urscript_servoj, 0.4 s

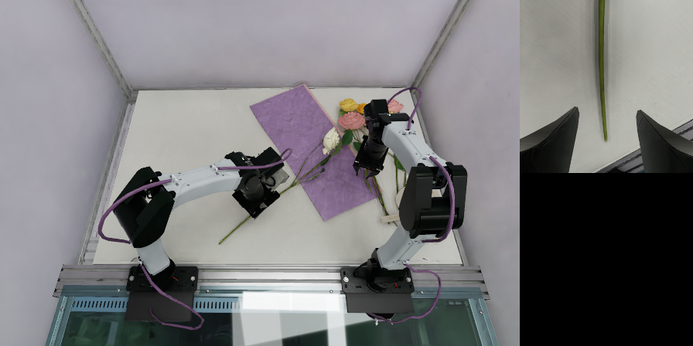R joints 2 98 74 -57 6 28, 310 -296 95, 16 -10 -98, 44 90 -2, 25. L joints -51 100 70 -49 0 -3, 196 56 70, 11 -14 -98, -75 -67 1, 53. Camera -172 7 950, 49 2 -87, 1 -100 -2
servoj([0.0421, 1.7114, 1.2854, -0.9969, 0.1101, 0.4883]) # right
rq_move(180) # right
servoj([-0.8973, 1.7533, 1.2136, -0.8503, 0.0047, -0.0573]) # left
rq_move(100) # left

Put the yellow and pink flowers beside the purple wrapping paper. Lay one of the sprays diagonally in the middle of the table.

servoj([-0.1345, 1.7653, 1.3341, -0.9708, 0.0287, 0.1673]) # right
rq_move(178) # right
servoj([-0.8944, 1.7854, 1.1867, -0.8109, -0.0040, -0.0524]) # left
rq_move(102) # left
